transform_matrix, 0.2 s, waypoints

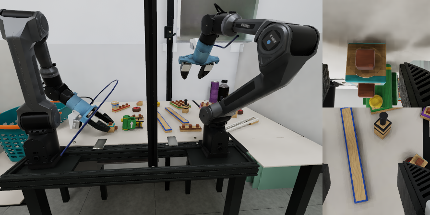R 215 -259 236, 66 5 -75, 8 -100 0, 58. L 161 121 30, 1 -76 -65, 100 2 -1, 59. Camera -494 -54 318, 95 -8 -31, -9 -100 0
right matrix: 0.746 0.076 0.661 0.215 0.054 -0.997 0.053 -0.259 0.663 -0.004 -0.748 0.236; gripper: 0.058
left matrix: -0.023 1.000 0.012 0.161 0.652 0.024 -0.758 0.121 -0.758 -0.010 -0.653 0.030; gripper: 0.059

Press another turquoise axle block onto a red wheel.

right gripper: 0.060
left matrix: -0.022 1.000 0.022 0.163 0.664 0.032 -0.747 0.122 -0.747 -0.002 -0.665 0.026; gripper: 0.060
